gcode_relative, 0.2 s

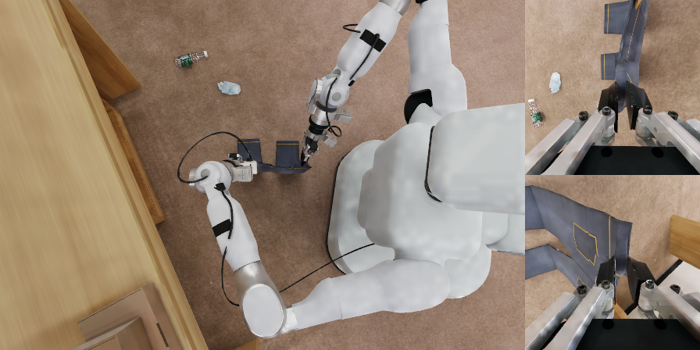R 267 -96 372, 10 60 -80, -17 80 58, 12. L 473 -54 369, -13 -36 -92, -20 92 -34, 11. Camera 363 163 1441, 3 -17 -98, -98 -19 0

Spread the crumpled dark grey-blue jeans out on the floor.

T1 G91 G1 X-3.9 Y18.3 Z-15.1 A2.5 B0.5 C-0.2 S0.0
T2 G91 G1 X-4.0 Y18.3 Z-14.0 A3.2 B0.7 C-0.1 S0.0
